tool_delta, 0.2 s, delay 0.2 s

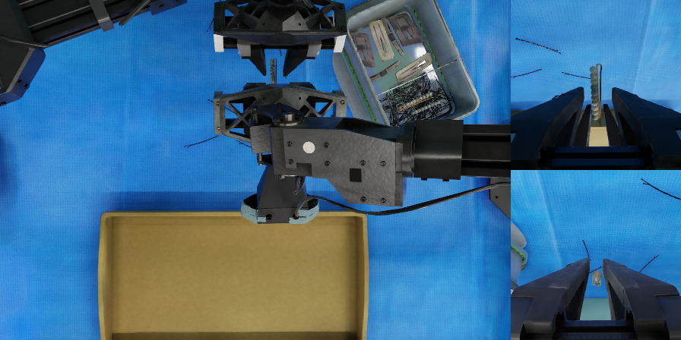R 37 594 94, -1 94 34, -100 -1 -1, 7. L 39 593 137, 0 94 -35, 100 0 0, 22. Camera 699, 2 100 0, 100 -2 0

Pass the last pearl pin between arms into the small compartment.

R512442492508501522493 L559460491500521517501
